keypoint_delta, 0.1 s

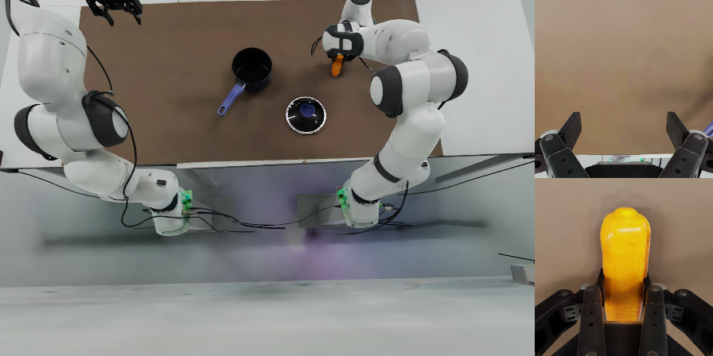R 320 1116 771, 3 100 0, 97 -3 -22, 36. L -466 808 700, 2 100 -7, 100 -2 5, 87. Camera 1137, 0 98 21, 100 0 0

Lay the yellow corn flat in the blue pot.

R499498499530498492459501507
